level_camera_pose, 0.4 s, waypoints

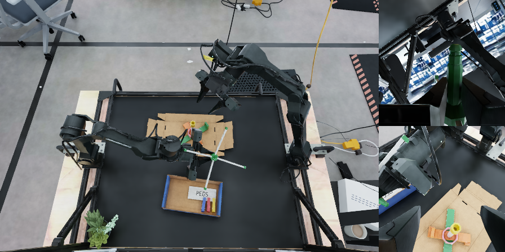R 56 712 411, -59 65 -48, -66 -4 75, 57. L 87 822 258, 97 24 1, 13 -53 84, 12. Camera 1025, 0 91 42, 100 0 0
R514678353441565452434496575057 L522706314597524501513447584012

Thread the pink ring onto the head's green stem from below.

R514681353439564453436495577058 L522705310597526500515442580000
